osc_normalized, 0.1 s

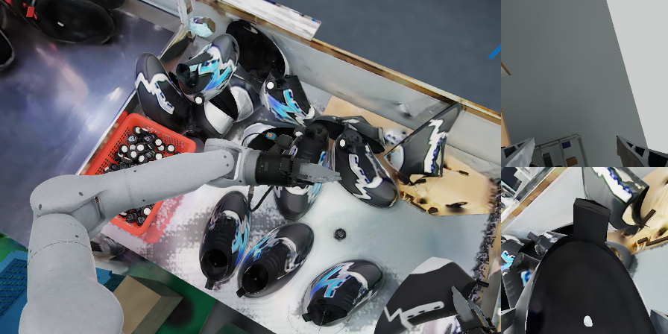R 358 -374 188, 75 56 -36, 15 -67 -72, 71. L 425 -32 314, 23 -94 25, -26 19 95, 44. Camera 152 15 992, 31 16 -94, 45 -89 0

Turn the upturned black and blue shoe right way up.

[-0.048, -0.002, -0.048, -0.088, 0.034, 0.067, 0.22, 0.000, 0.000, 0.000, 0.000, 0.000, 0.000, -0.05]
